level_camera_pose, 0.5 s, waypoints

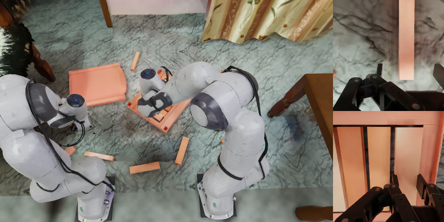R -74 1063 548, -1 100 0, -58 -1 -81, 32. L -487 1087 466, -33 94 7, 22 0 97, 80. Camera 1114, 1 89 46, 100 -2 0
R482766387499600500442499419032 L378772367467594507522500597080

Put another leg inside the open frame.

R482769388500600500442499419045 L378772366467594507523501597008
